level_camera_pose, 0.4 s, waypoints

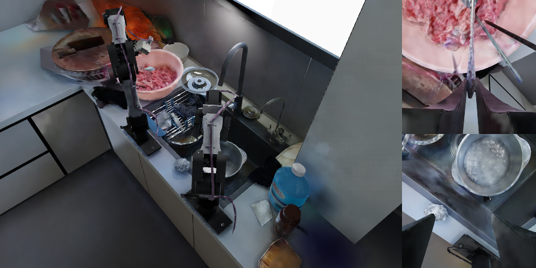R 33 975 755, -1 89 45, 98 10 -18, 87. L -351 911 1160, 18 98 10, -3 10 -99, 12. Camera 1328, 0 78 62, 100 0 0
R508744439499589545598510482087 L412728540518598510497510401012

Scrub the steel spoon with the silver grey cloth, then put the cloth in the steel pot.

R500744434495593537600506499087 L429728531533594509502509400000
